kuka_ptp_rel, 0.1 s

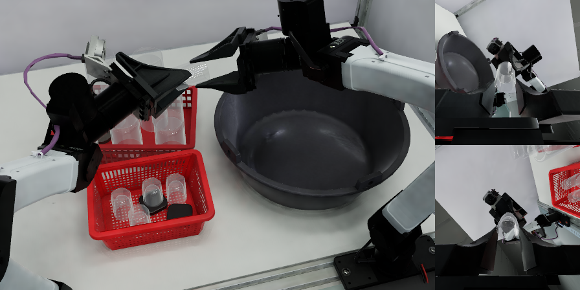R joints 26 74 58 -3 -41 97, 274 -19 306, 37 90 -25, -39 -9 -91, 40. L joints -30 72 35 49 30 -74, 267 20 301, 48 -86 18, -40 -4 91, 39. Camera -434 140 885, 67 -18 -72, -26 -97 0

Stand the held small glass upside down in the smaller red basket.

R: PTP_REL {A1 -0.04, A2 0.04, A3 -0.05, A4 0.29, A5 -0.33, A6 0.18}
R: GRIP(75.2)
L: PTP_REL {A1 -0.07, A2 -0.06, A3 -0.08, A4 -0.04, A5 -0.06, A6 0.02}
L: GRIP(0.0)
